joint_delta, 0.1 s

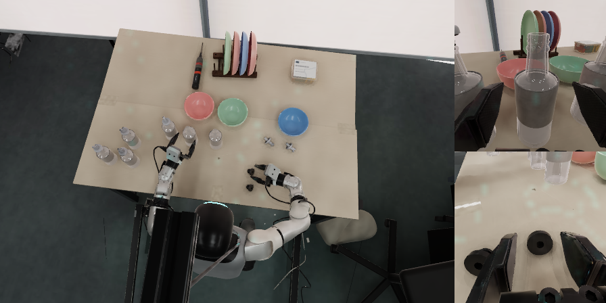R joints -57 -56 88 39 78 -35 55, 300 -110 37, 23 92 -32, 96 -26 -6, 44. L joints -16 29 4 0 -26 2 -14, 377 184 107, 95 -30 1, -30 -95 1, 69. Camera -32 -43 1367, 29 4 -96, 15 -99 0

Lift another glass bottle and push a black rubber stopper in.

R504526504533488488497501 L452492485552515502502496
